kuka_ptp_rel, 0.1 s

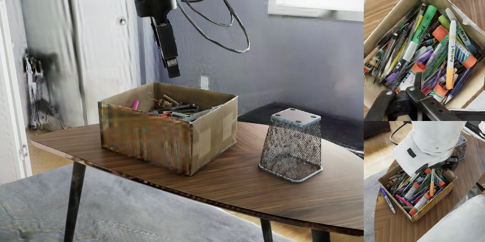R joints 9 32 4 -59 -10 83 -29, 667 100 180, -14 -17 -98, -68 73 -3, 76. Camera 179 780 381, 53 -78 -35, -83 -56 0

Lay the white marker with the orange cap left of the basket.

PTP_REL {A1 0.12, A2 0.10, A3 -0.04, A4 -1.72, A5 -0.04, A6 1.22, A7 0.08}
GRIP(35.4)
